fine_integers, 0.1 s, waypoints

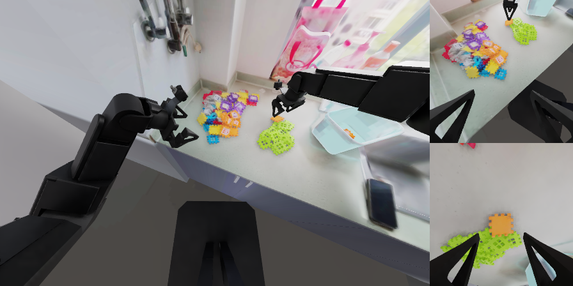R 644 -300 57, 0 -1 -100, 40 -92 1, 78. L 469 108 164, 33 -63 -70, -89 -46 0, 99. Base. Camera 218 23 482, 51 0 -86, 1 -100 1
64416,-30026,5679,30660,6350,26,7793,46886,10768,16410,22056,-13352,9290,9902,0,0,0

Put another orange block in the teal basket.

65471,-29779,5053,30729,6251,-8,7820,46851,10689,16456,22072,-13303,9323,9902,0,0,-2
